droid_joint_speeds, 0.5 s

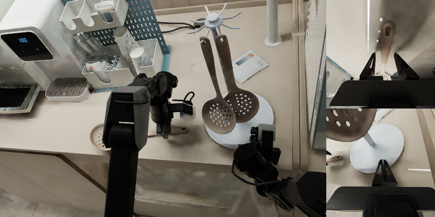R joints 53 159 -86 -37 -30 39, 435 91 23, 85 25 -46, 12 -95 -30, 0. L joints 0 157 -117 52 8 77, 452 365 21, 1 18 -98, -98 -22 -5, 47. Camera -5 4 871, 50 36 -79, 22 -93 -29

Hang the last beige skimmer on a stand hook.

[0.00, 0.00, 0.00, 0.00, 0.00, 0.00, 1.00, 0.00, 0.00, 0.02, -0.03, 0.01, -0.01, 1.00]
